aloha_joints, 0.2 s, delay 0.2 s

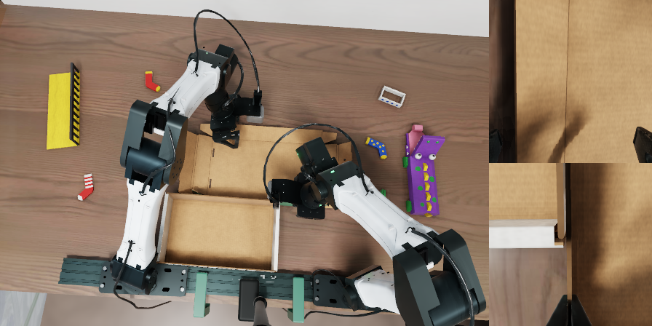R joints 28 85 43 -42 -12 -62, 204 -105 44, 0 23 -97, 100 -1 0, 2. L joints -18 136 107 -69 22 70, 385 64 38, -23 -32 -92, -97 -4 25, 87. Camera 10 23 925, 31 1 -95, 6 -100 1
[-0.321, 2.378, 1.871, -1.204, 0.380, 1.217, 0.96, 0.494, 1.492, 0.756, -0.725, -0.208, -1.079, 0.03]

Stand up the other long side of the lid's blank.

[-0.335, 2.377, 1.838, -1.139, 0.392, 1.214, 0.95, 0.508, 1.484, 0.749, -0.724, -0.206, -1.097, 0.00]
